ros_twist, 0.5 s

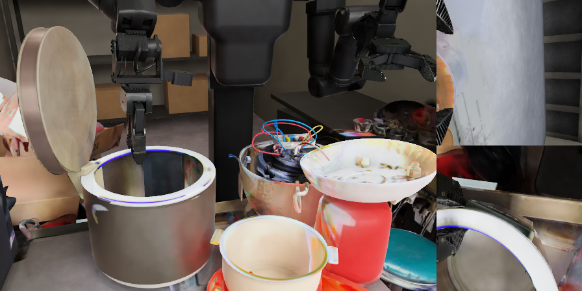R 324 -326 189, 3 -8 -100, 97 25 1, 24. L 483 227 377, 94 -14 -30, -14 -99 0, 95. Camera 1135 -258 546, -91 14 -38, 15 99 0

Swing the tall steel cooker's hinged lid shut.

right_twist: {linear: {x: 0.021, y: 0.011, z: 0.094}, angular: {x: 0.04, y: -0.29, z: -0.23}}
right_gripper: {position: 0.054}
left_twist: {linear: {x: 0.000, y: 0.000, z: 0.000}, angular: {x: 0.00, y: 0.00, z: 0.00}}
left_gripper: {position: 0.095}
